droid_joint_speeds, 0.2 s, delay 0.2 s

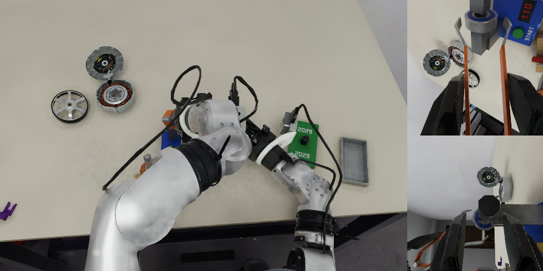R joints -24 -4 -32 17 89 53 -6, 400 -121 107, 88 47 0, 0 0 -100, 37. L joints -116 4 -103 33 -31 64 -51, 389 -11 176, 57 20 -80, -82 20 -53, 38. Camera 60 31 687, 48 -12 -87, -25 -97 0

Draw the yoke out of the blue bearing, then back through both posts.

[-0.08, -0.01, 0.03, 0.12, -0.06, -0.06, 0.06, 0.54, 0.10, -0.11, -0.03, 0.23, 0.06, -0.11, -0.01, 0.58]
